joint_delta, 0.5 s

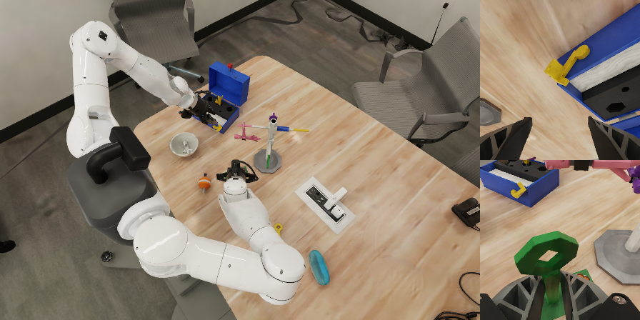R joints -9 -39 -27 -123 80 9 -24, 373 15 122, 47 63 -61, 79 -61 -2, 14. L joints -48 -44 90 -112 62 -2 -4, 453 279 136, 52 -19 -83, 36 93 2, 49. Camera 44 -447 1146, 31 41 -86, 79 -61 0

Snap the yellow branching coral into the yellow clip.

R500500500500500500500493 L547528484605430489499501
